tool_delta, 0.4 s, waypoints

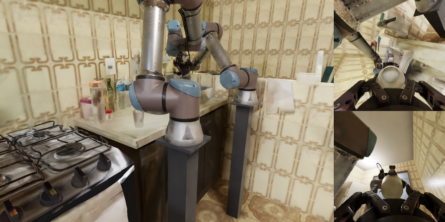R 113 38 1501, -19 -57 -80, -97 -3 25, 87. L 108 30 1490, 22 58 79, -15 82 -56, 77. Camera 546, 0 28 96, 100 0 0

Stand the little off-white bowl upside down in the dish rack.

R500500505500500500449 L499500500500500500460
